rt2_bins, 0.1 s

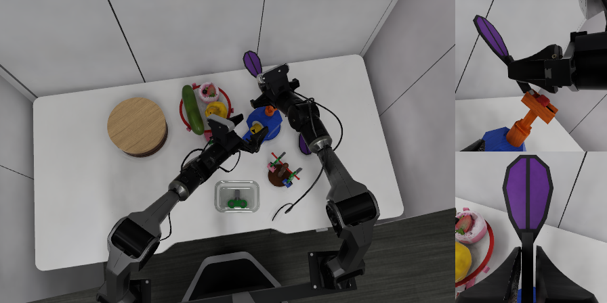R 536 -164 237, 73 28 -62, 36 -93 0, 10. L 425 -115 219, 59 -78 -23, -65 -62 44, 89. Camera 65 2 1257, 27 -3 -96, -13 -99 0

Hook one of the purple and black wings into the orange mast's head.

0 128 128 127 127 132 128 255 128 128 128 128 128 128 24
